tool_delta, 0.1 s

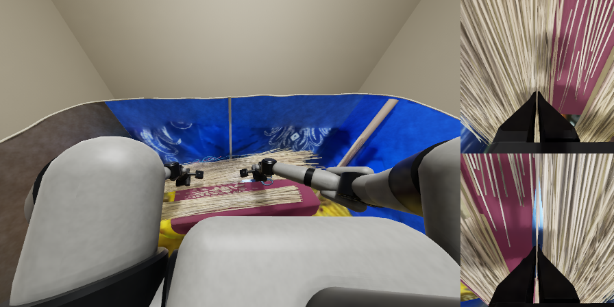R 163 673 431, 0 99 11, -8 -11 99, 2. L -256 678 401, -1 100 7, 13 7 -99, 3. Base. Camera 697, 0 72 69, 100 0 0

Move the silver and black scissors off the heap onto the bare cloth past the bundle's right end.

R501500497500500500498 L500502497498500500497
